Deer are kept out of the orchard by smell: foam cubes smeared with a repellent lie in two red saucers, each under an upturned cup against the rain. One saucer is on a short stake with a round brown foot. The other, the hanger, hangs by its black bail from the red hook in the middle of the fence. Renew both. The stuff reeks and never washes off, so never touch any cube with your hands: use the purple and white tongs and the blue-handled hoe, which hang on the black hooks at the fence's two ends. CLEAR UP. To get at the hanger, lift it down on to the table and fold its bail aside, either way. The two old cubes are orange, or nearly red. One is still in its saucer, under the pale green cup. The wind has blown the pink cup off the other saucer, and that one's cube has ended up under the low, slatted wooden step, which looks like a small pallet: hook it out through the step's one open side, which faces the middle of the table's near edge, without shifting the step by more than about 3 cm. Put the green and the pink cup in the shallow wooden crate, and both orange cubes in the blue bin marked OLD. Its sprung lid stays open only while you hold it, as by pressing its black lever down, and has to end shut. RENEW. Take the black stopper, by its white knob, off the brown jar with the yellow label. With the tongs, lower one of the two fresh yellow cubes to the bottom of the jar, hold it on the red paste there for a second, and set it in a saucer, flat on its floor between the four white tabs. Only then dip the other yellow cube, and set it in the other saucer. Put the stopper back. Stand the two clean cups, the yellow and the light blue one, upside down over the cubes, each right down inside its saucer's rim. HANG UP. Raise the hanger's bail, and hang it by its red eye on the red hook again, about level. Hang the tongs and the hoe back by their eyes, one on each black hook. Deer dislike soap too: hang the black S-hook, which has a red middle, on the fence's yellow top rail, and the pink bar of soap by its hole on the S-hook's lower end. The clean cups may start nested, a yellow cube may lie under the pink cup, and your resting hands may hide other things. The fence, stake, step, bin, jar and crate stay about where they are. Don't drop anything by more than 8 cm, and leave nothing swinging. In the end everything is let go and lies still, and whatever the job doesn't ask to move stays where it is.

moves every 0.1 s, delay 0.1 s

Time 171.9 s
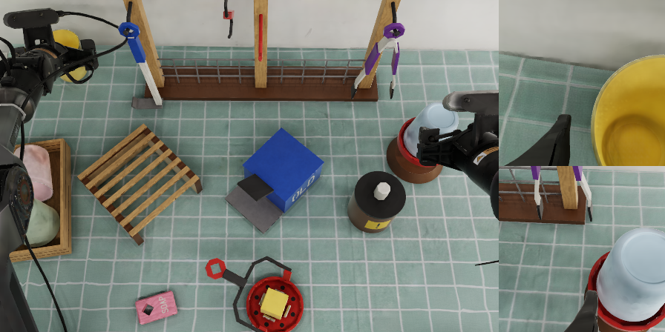C565 R572672344498571571600499504076 L404703404490571570599500514095

L501500500500501500464
L500500500500500500478
L500500500500500500489
L500500500500500500489
L500500500500500500489
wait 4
R495493495500501503506 L500490499
R491486490501502506506 L500480497
